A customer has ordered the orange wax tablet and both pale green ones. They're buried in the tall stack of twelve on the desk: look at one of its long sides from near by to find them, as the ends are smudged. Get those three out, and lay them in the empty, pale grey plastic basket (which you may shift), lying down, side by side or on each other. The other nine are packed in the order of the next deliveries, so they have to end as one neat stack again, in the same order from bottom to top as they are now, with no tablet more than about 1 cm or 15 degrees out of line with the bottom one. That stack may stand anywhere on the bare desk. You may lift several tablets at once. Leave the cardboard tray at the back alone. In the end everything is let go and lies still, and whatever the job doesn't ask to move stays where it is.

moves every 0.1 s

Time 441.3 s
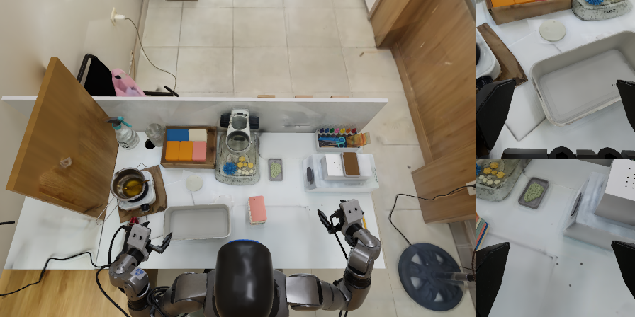C569 R575710291470560574594503535082e577704226 L438716276536560571592492461082e437712214

R497501500498496499500
R494502500496493499500
R488503501493486497500
R483504501491482496500
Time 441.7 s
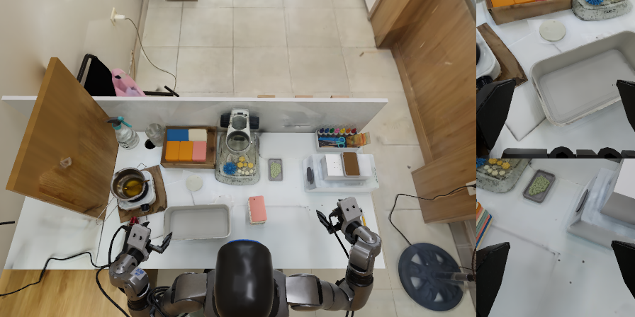C569 R573710291466565568590502543082e579701226 L438716276536560571592492461082e437712214

R480505501490479495500
R480506501490478495500
R480505501491478494500
R480505501492478494500
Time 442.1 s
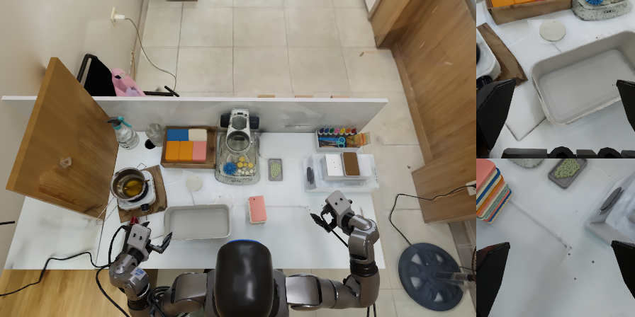C569 R566713291457576549577502564082e583693230 L438716276536560571592492461082e437712214

R480505501492478494500
R481505501492478493500
R482505501492479492500
R482506500493479492500
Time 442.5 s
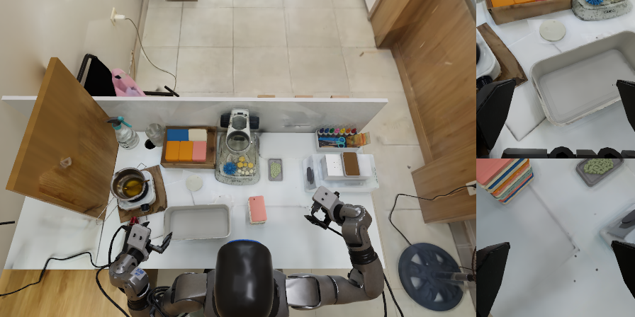C569 R560714292455584531558501582082e584687236 L438716276536560571592492461082e437712214

R482506500493479492500
R483506499494478491500e500477518
R484506500495478491500e498479518
R484507499495479492500
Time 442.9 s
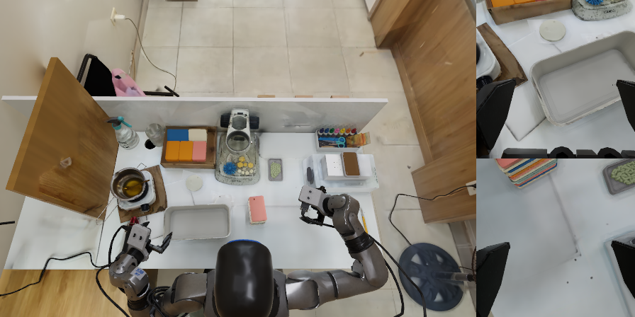C569 R553716292458590514534501594082e583680243 L438716276536560571592492461082e437712214

R483507500496479492500
R486507499496479491500
R487507499497478491500
R487506500498478491500e494495519
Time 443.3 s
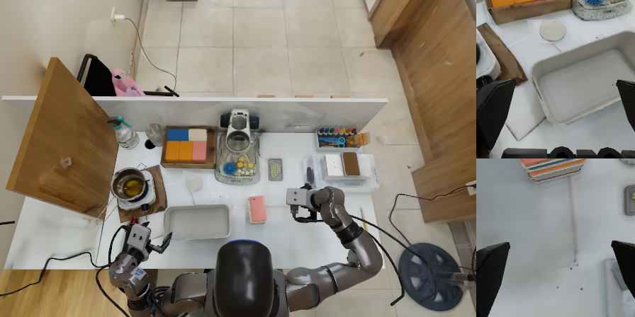C569 R547718292465594501508503600082e581680250 L438716276536560571592492461082e437712214

R488505502500478491500e494493518
R487505501500477492500
R488506501500477493500
R487503502501477494500
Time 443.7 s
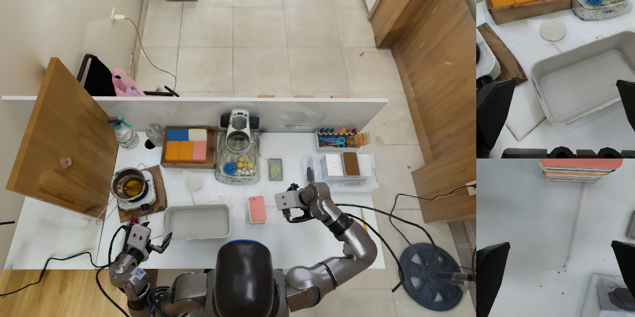C569 R542720291475596492481504598082e579679256 L438716276536560571592492461082e437712214

R488501504503477494500
R487501504504477494500e492492514
R487501505504477495500e492490513
R488502503503477496500
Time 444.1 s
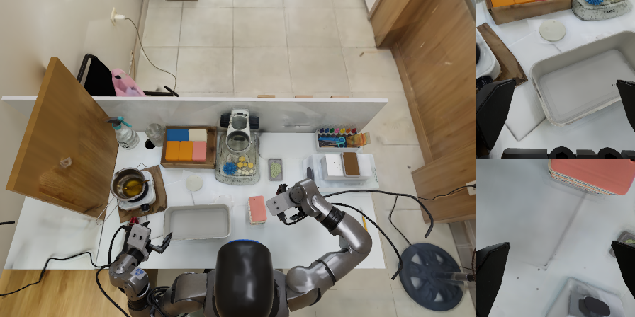C569 R538721292484598489455503589082e576678261 L438716276536560571592492461082e437712214

R487503502501477497500
R486501504503476498500
R487499506504476497500
R487499505505476497500e491491512
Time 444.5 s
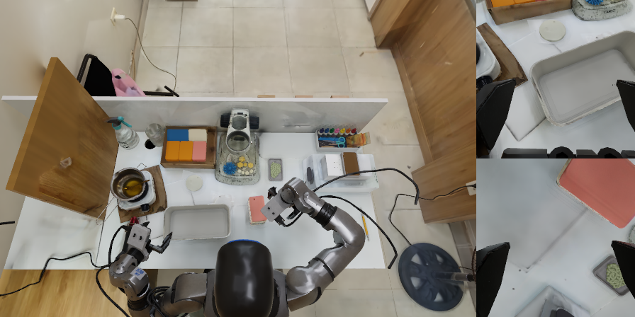C569 R533723291491599487432504573082e573679265 L438716276536560571592492461082e437712214

R487499506505475498500e490489512
R487500504504476498500
R486502502503476499500
R485500505505476499500
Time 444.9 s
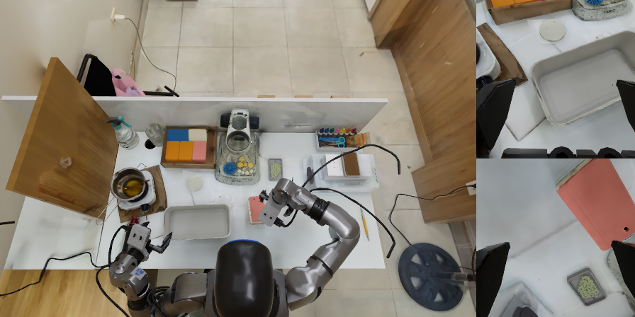C569 R529725291496599488414503551082e569677268 L438716276536560571592492461082e437712214

R486499506506476499500
R486498506506476499500e488489511
R486498506506476499500e488486510
R486499505505476500500
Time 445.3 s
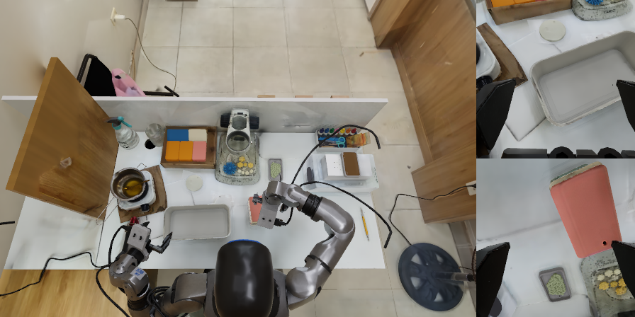C569 R525726292501600493403502525082e565676272 L438716276536560571592492461082e437712214

R485502503504476500500
R485500505505476500500
R485498506506476501500
R487497506505479501500e488487507
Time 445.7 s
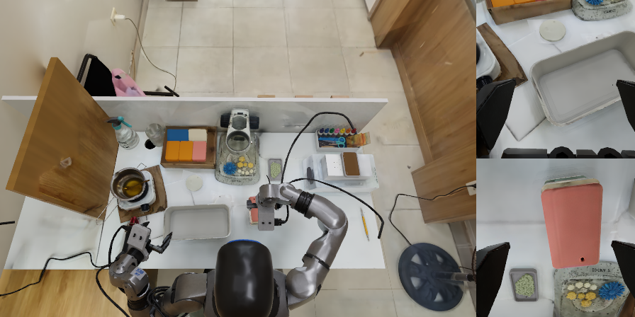C569 R520728292502600497400502498082e561676274 L438716276536560571592492461082e437712214

R491496506505485501500e490484505
R495500504503492500500
R497504502
R496504503
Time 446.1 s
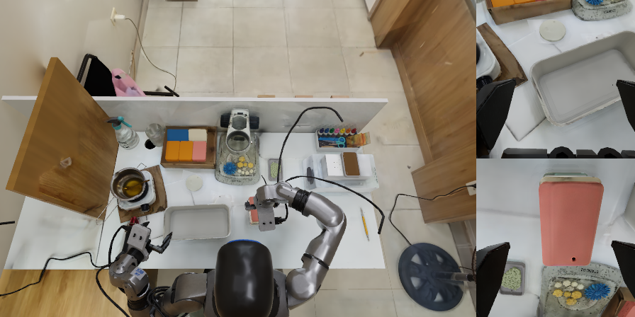C569 R519728292502600499401502488082e560673275 L438716276536560571592492461082e437712214

R497504503
R497502503e497495501
R497498504e497493501
R497496504
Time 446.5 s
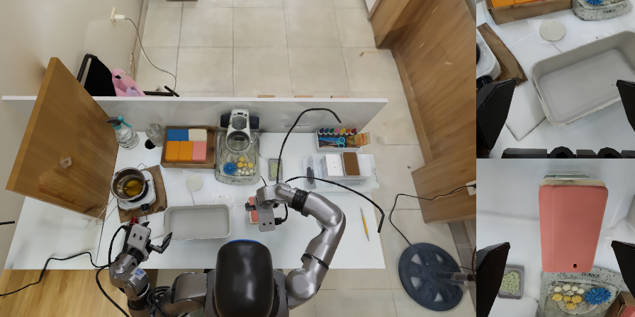C569 R519731292502600499401502487082e559673275 L438716276536560571592492461082e437712214

R496495503
R496494504
R496494504
R496496502
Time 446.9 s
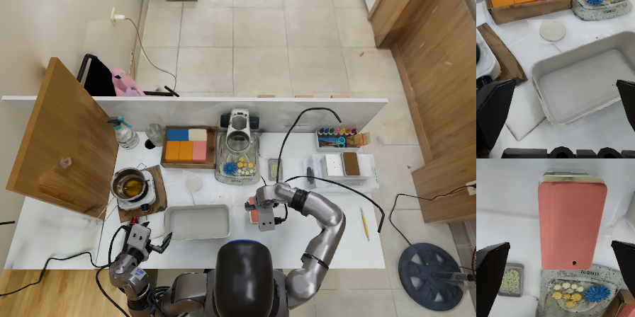C569 R519730293502600500401502487082e559673275 L438716276536560571592492461082e437712214

R497497502
R498498501
R498498501
hold
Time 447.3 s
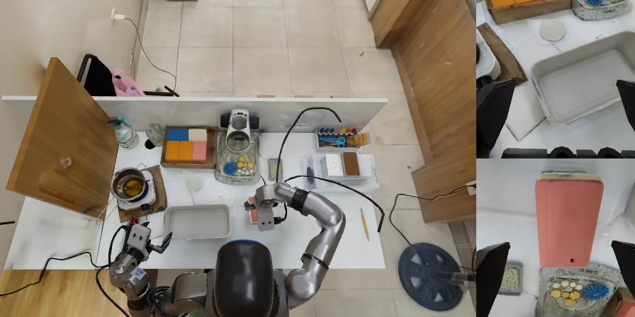C569 R519730293502600500401502487082e559673276 L438716276536560571592492461082e437712214

hold
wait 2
R498507500500501500491
R495514501500502500491
R496525501500502500493
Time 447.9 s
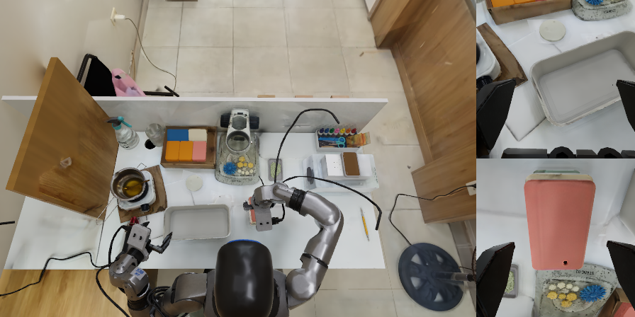C569 R517731293500600500401500488074e558673276 L438716276536560571592492461082e437712214

R500533501
R503531501
R504524502
R504514501
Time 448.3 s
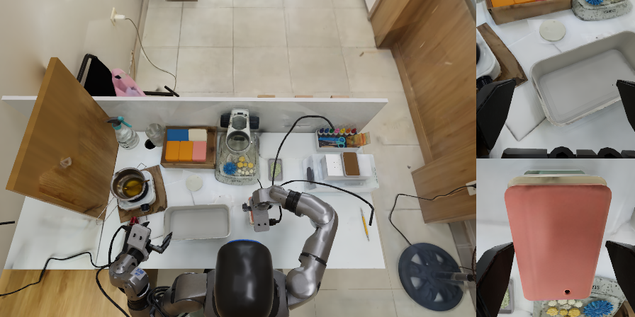C569 R516740293500600500401500489072e556679277 L438716276536560571592492461082e437712214

R503508500
R503504499500500499492
R503504498499500499492
R503504498499500499491
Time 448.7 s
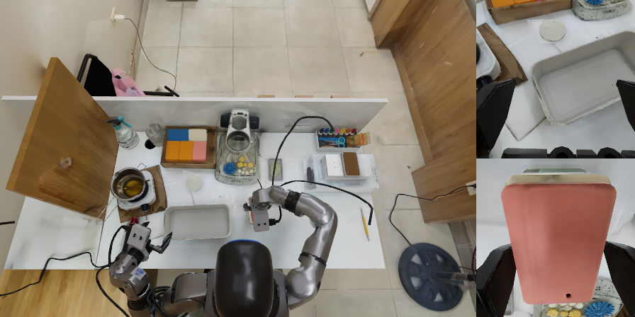C569 R516741293500600500401500490064e556679277 L438716276536560571592492461082e437712214

R503504498499500499495
R502503499500499499481
R501502499500499500483
R500501499500499500489
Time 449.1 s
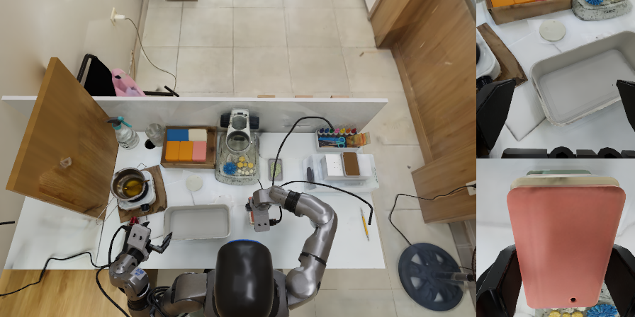C569 R517742293501600500401501489055e556680277 L438716276536560571592492461082e437712214

R500501499500500500489
R500501500500500500489
R501494499
R501486499
R516485501
R528486504
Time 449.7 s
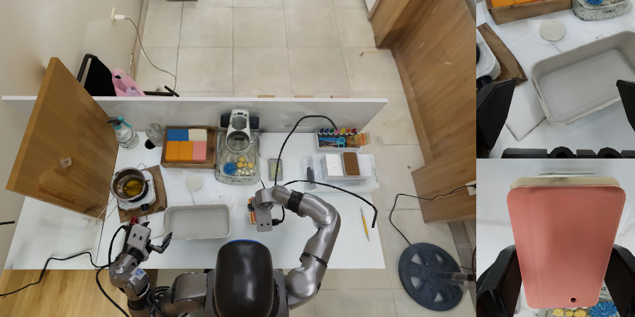C569 R521739293502600500401502490055e558678276 L438716276536560571592492461082e437712214

R528490504
R528496503
R532501504
R537502505
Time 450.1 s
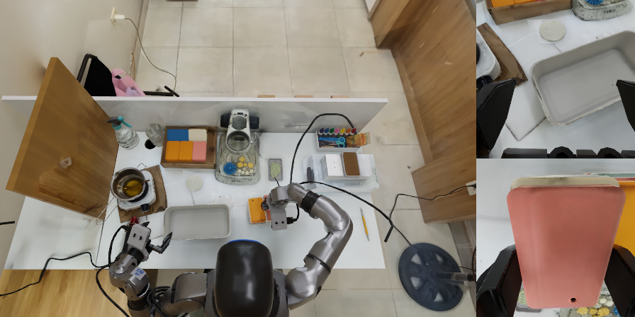C569 R530739294501600499401501490055e564676272 L438716276536560571592492461082e437712214

R531513505
R525522504
R521526505
R513514506e502513498
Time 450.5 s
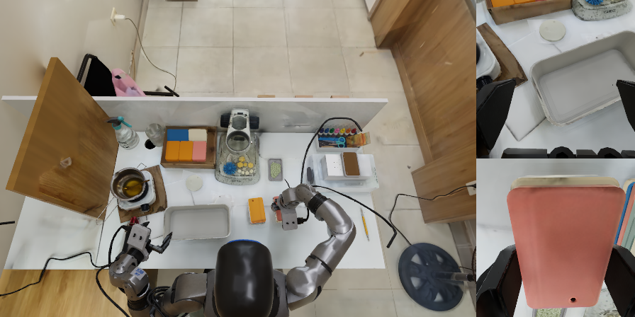C569 R541747295501600499401501489055e567680270 L438716276536560571592492461082e437712214

R505512506e499513499
R500512505
R500514505
R501512505
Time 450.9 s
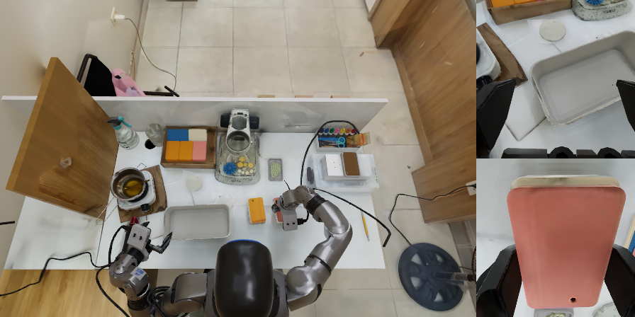C569 R542753295501600499401501488055e567684269 L438716276536560571592492461082e437712214

R500510505
R500508504
R501504503
R501503503
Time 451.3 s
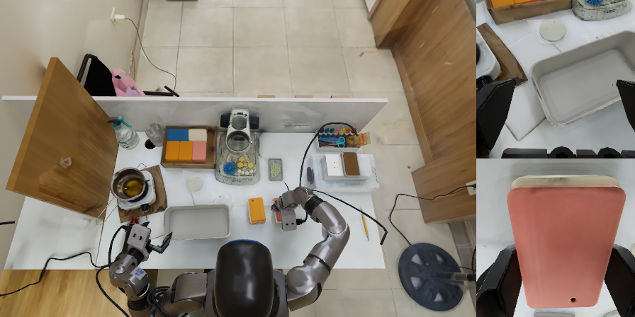C569 R542756295501600499401501488055e566686270 L438716276536560571592492461082e437712214

R500504503
R500507502
R501507502
R501504502
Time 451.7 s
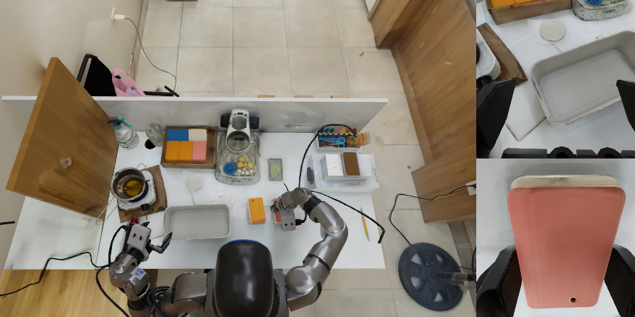C569 R541758295500600499401500488055e565688270 L438716276536560571592492461082e437712214

R501500502
R501499502
R501499502
R501499502
R501499502
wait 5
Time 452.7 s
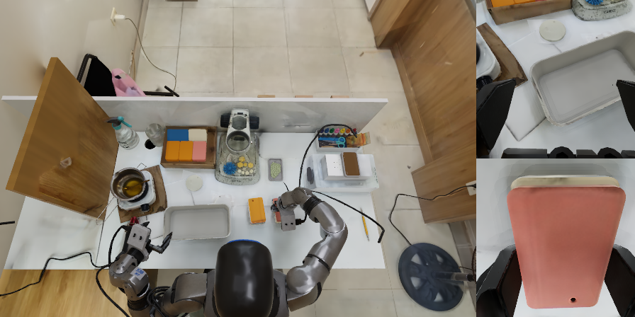C569 R541758295500600500401500489055e565688270 L438716276536560571592492461082e437712214

R500500500500500500517
R500500500500500500517
R500500500500500500513
hold
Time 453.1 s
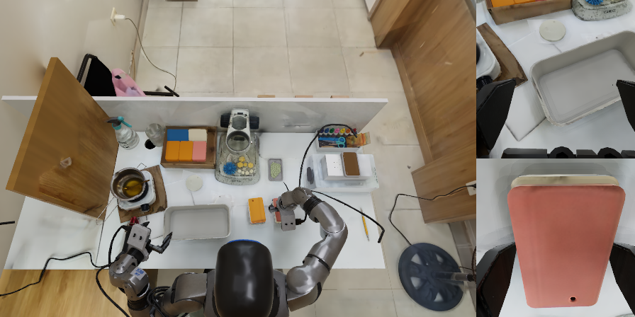C569 R541758296500600500401500489070e565688270 L438716276536560571592492461082e437712214

hold
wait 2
R500492500
R500484500
R498467500
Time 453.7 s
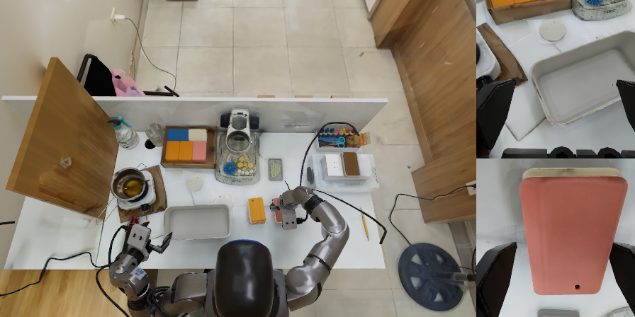C569 R543754297502600501401502489071e566685270 L438716276536560571592492461082e437712214

R497455498
R483450496
R469453493498500502500
R457471491497500503500
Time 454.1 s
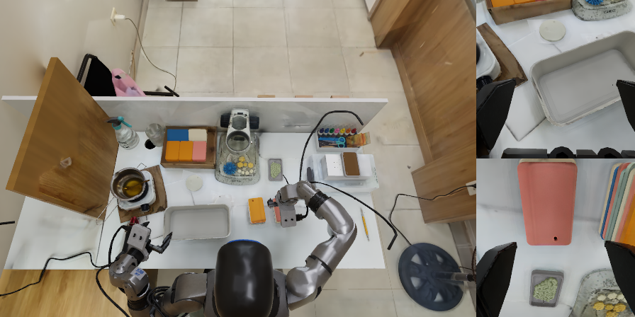C569 R537738297502600502401502488071e567677270 L438716276536560571592492461082e437712214

R458488491497501502500
R460499492
R473499495
R479501497500501500505
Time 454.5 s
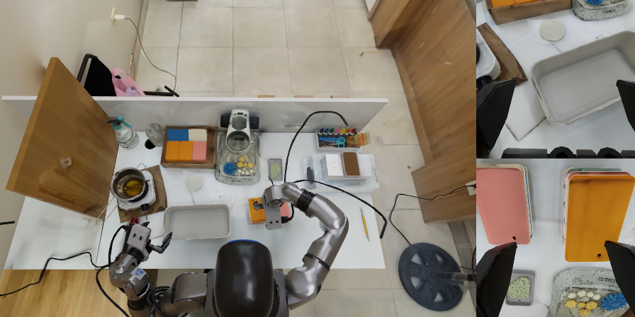C569 R525737294502600500401502489072e562677274 L438716276536560571592492461082e437712214

R481504497500501500505
R479505497
R484503498
R486502498
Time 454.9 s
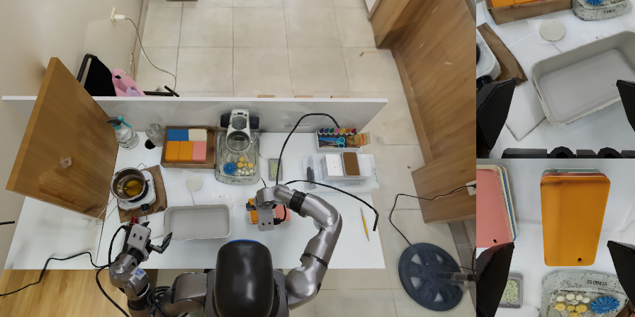C569 R520738294502600501401502489075e559679276 L438716276536560571592492461082e437712214

R488502498
R492501499
R496503500
R498505500
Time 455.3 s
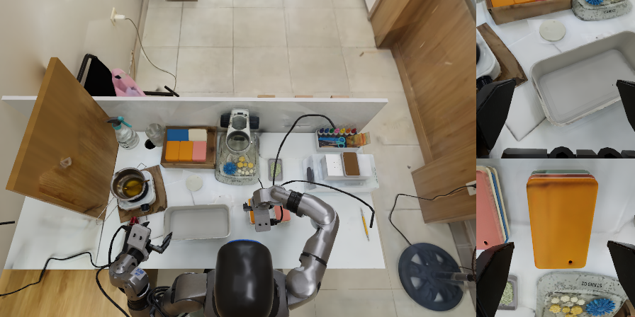C569 R517739293502600501401502489075e557680276 L438716276536560571592492461082e437712214

R498508499
R499509499
R499506498
R498503499
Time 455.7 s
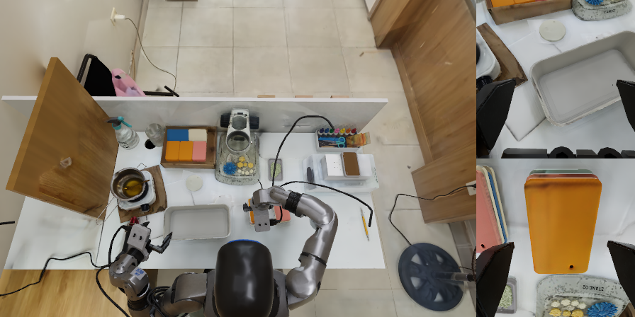C569 R517741293502600501401502489075e557681276 L438716276536560571592492461082e437712214

R498502498
R499502498
R499501498
R499501498
hold
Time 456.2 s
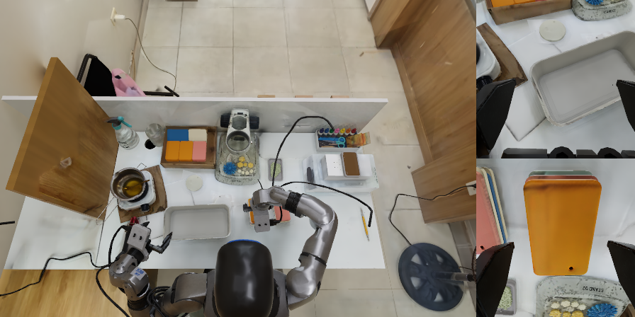C569 R517741293502600500401502489075e557681276 L438716276536560571592492461082e437712214

hold
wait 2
R499503500
R499506501
R500508501
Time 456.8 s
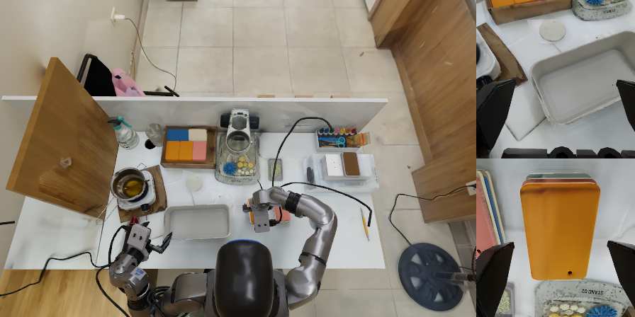C569 R517742293501600500401501489075e557682276 L438716276536560571592492461082e437712214

R500508501
R500506500500499500493
R500504499500499500493
R501502499499499500491
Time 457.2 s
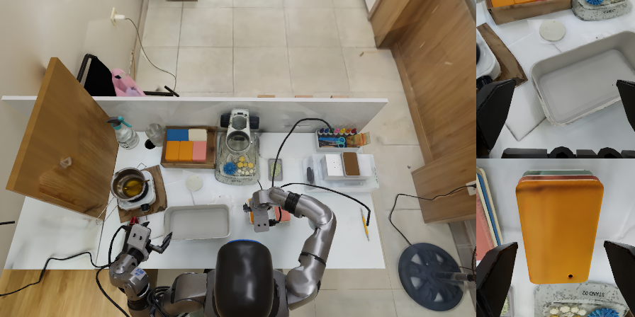C569 R517744293500600501401500489068e556683276 L438716276536560571592492461082e437712214

R501502499499499499495
R501501499499500499493
R501501499500500499495
R500500499500500500480
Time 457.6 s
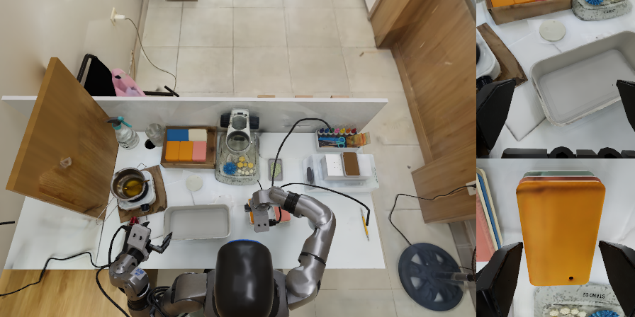C569 R517744293501600500401501489058e556683276 L438716276536560571592492461082e437712214

R500500499500500500483
R501500500500500500490
R501500500500500500490
R501500500500500500490
R501492501
R500485500
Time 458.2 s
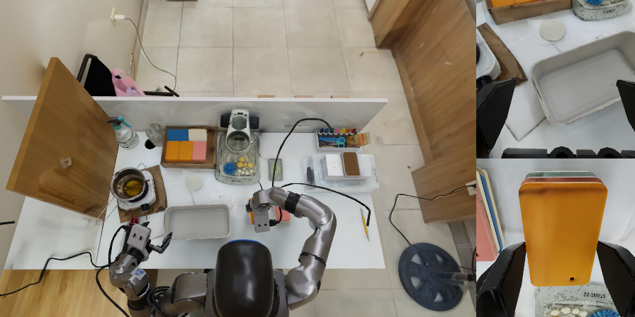C569 R517744293501600500401501489055e556683276 L438716276536560571592492461082e437712214

R494473499500506500490
R486465498500511501490
R480470497500518501490
R478479495499521502490
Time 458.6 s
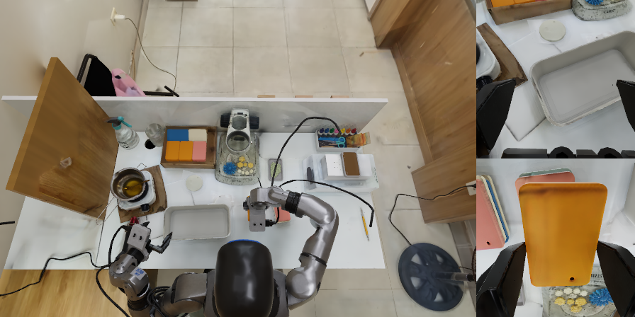C569 R514734293502600500400502503055e556678277 L438716276536560571592492461082e437712214

R477487495500523501490
R477489496500523501490
R477489497501524501490e482489507
R478489497500524501490e481487506
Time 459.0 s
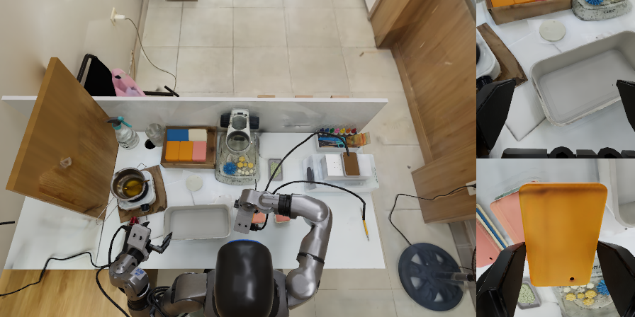C569 R507731291502600500403502526055e552677279 L438716276536560571592492461082e437712214

R479491496500524501490
R480494495499524501490
R479492497500524501490
R477490498501524501490
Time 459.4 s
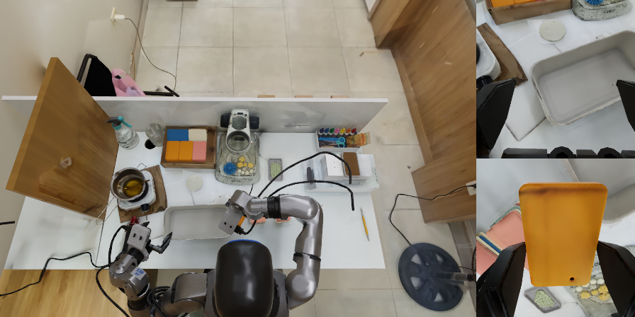C569 R500729289502600499416503554055e543675280 L438716276536560571592492461082e437712214

R478490498501525501490e473491503
R479490499501525501490e473491501
R480491499501525500490
R480492498500525500490
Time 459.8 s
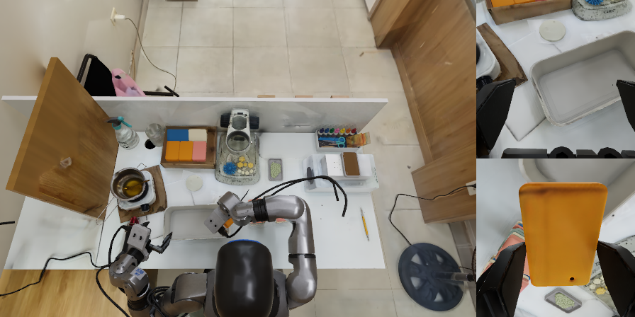C569 R493727287503600499433503574055e534673280 L438716276536560571592492461082e437712214

R479490499501525501490
R479489500501525502490
R479490499501525501490
R479489499501525501490
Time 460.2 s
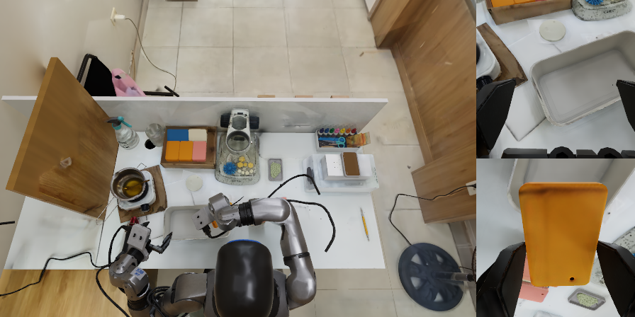C569 R487724286502600498453503588055e525673279 L438716276536560571592492461082e437712214

R479490499501525501490
R479490500501525501490
R480499499501525501490
R480507500501525501490
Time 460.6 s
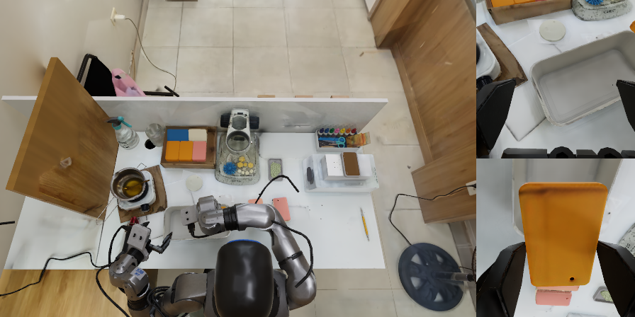C569 R478723284502600498482503598055e515674275 L438716276536560571592492461082e437712214

R487520502501518501490
R494525504501511500490
R499525506502505500490
R499521504503502500490
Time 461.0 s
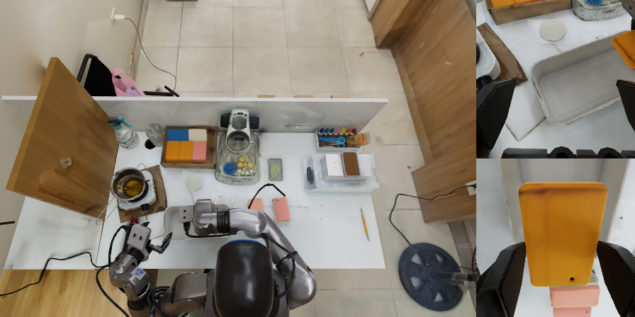C569 R476731284502600497496503600055e510680272 L438716276536560571592492461082e437712214

R498517504
R498511503e499503499
R498509503
R500509499
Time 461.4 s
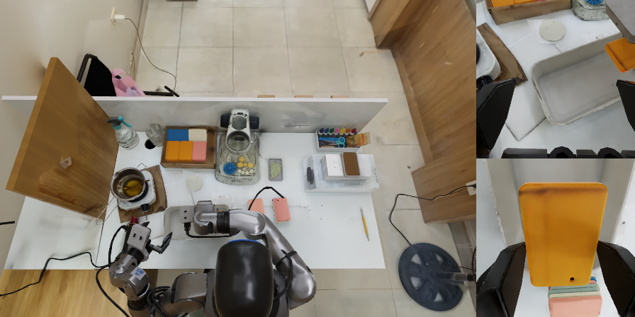C569 R476735284501600498496502600055e510683271 L438716276536560571592492461082e437712214

R500509501
R500510499
R499510500
R500510501
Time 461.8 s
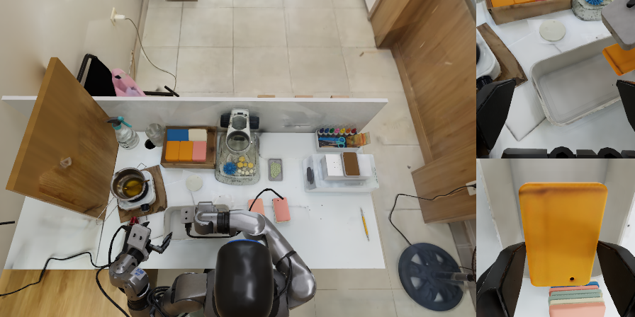C569 R476738284501600498497502600055e510684271 L438716276536560571592492461082e437712214

R499507502
R500504502
R499501502
R500501501
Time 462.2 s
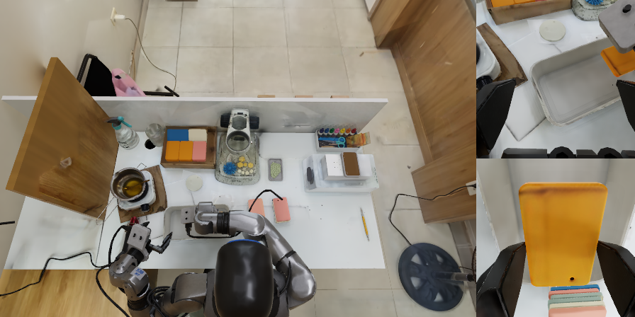C569 R476739284501600498497502600055e510685270 L438716276536560571592492461082e437712214

hold
R500508501
R500516501
R499529501
R500536502
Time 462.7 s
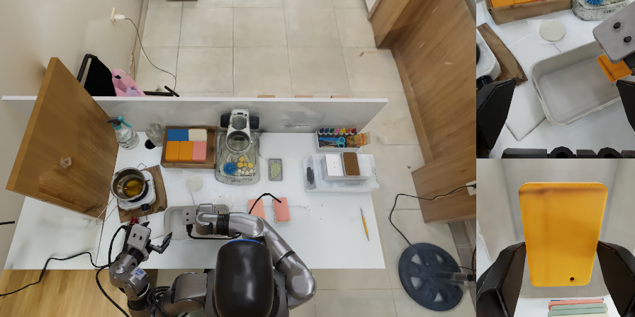C569 R476746284501600497496503600055e509689269 L438716276536560571592492461082e437712214

R500526503
R500521504
R500522503
R500522501
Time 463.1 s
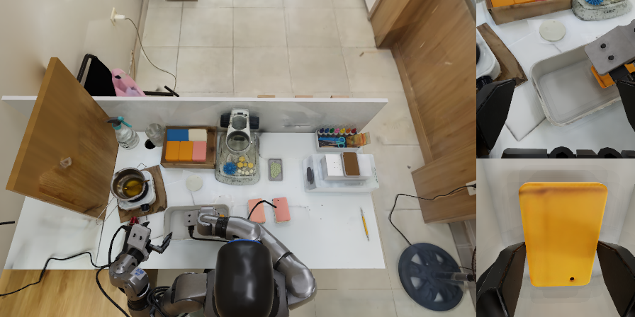C569 R476755284501600498497502600055e508693266 L438716276536560571592492461082e437712214

R500517503
R500509503501499500514
R501505501501499500511
R501501500500499500507
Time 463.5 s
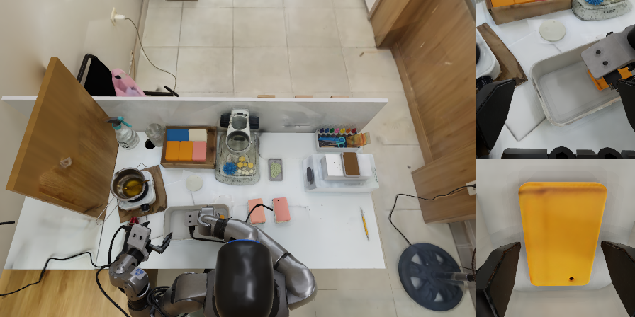C569 R476758284500600498496502600065e507695264 L438716276536560571592492461082e437712214

hold
hold
hold
R500492500
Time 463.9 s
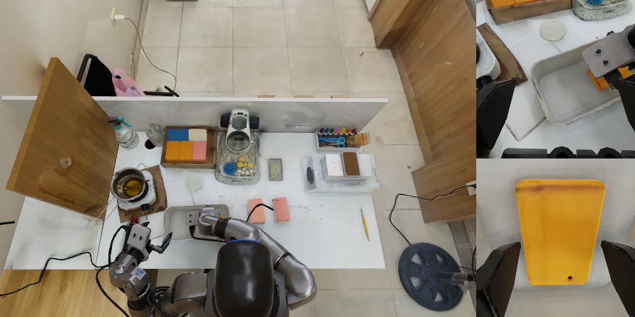C569 R476758285501600499496501600065e507694264 L438716276536560571592492461082e437712214

R500484500
R500466499
R499453497
R505453497498492500500
